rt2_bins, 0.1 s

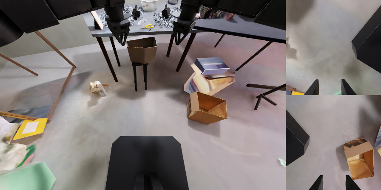R 652 -146 145, 1 0 -100, 82 -57 1, 25. L 653 126 143, 0 0 -100, -82 -57 0, 25. Base. Camera 218 23 391, 50 1 -87, 0 -100 -1

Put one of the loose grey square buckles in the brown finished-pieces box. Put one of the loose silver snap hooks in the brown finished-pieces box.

0 128 128 128 128 128 128 188 128 128 128 128 128 128 191 132 128 128
